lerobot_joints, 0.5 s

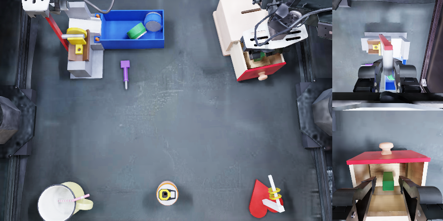R joints -40 -9 42 1 55 42, 161 -259 78, -1 0 -100, -15 99 0, 39. L joints 45 -5 11 0 84 44, 233 242 215, -1 1 -100, 100 0 -1, 15. Camera -108 3 744, 18 0 -98, -2 -100 0
{"right_j1.pos": -39.8, "right_j2.pos": -8.7, "right_j3.pos": 42.3, "right_j4.pos": 1.3, "right_j5.pos": 55.2, "right_j6.pos": 41.5, "right_grip.pos": 62, "left_j1.pos": 45.2, "left_j2.pos": -4.6, "left_j3.pos": 10.6, "left_j4.pos": -0.1, "left_j5.pos": 84.1, "left_j6.pos": 44.2, "left_grip.pos": 25}

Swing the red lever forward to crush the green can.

{"right_j1.pos": -39.8, "right_j2.pos": -8.7, "right_j3.pos": 42.3, "right_j4.pos": 1.3, "right_j5.pos": 55.2, "right_j6.pos": 41.5, "right_grip.pos": 63, "left_j1.pos": 35.5, "left_j2.pos": -12.5, "left_j3.pos": 19.5, "left_j4.pos": -0.2, "left_j5.pos": 82.9, "left_j6.pos": 33.7, "left_grip.pos": 0}
